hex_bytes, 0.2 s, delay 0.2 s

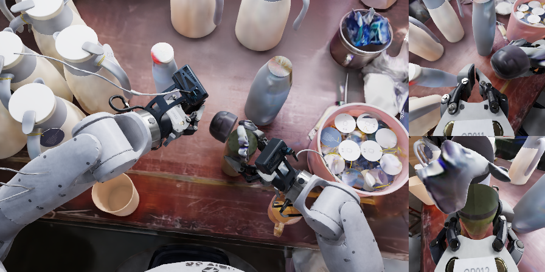R 95 738 247, -78 12 62, 62 0 78, 74. L 13 670 311, 68 49 54, 56 12 -82, 0. Camera 874, 3 94 34, 100 -3 0

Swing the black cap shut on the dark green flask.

800800800800800800BCD801813804800800800FFF
